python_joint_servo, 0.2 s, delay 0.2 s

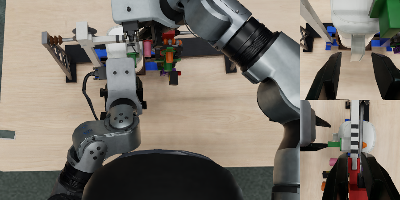R joints -98 -25 60 32 21 38 73, 335 38 262, -3 47 -88, 99 10 2, 15. L joints -19 9 -17 -30 -59 62 70, 274 74 155, 69 5 -72, 6 -100 -1, 38. Camera 109 20 821, 18 0 -98, 2 -100 0
right.servo_j([-1.714, -0.432, 1.053, 0.559, 0.363, 0.659, 1.268])
right.gripper.move(0.015)
left.servo_j([-0.333, 0.161, -0.305, -0.521, -1.032, 1.085, 1.225])
left.gripper.move(0.038)

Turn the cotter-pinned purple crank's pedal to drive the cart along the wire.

right.servo_j([-1.515, -0.768, 0.861, 0.127, 0.517, 0.697, 1.186])
right.gripper.move(0.014)
left.servo_j([-0.063, 0.306, -0.169, -0.846, -1.123, 1.010, 1.072])
left.gripper.move(0.039)
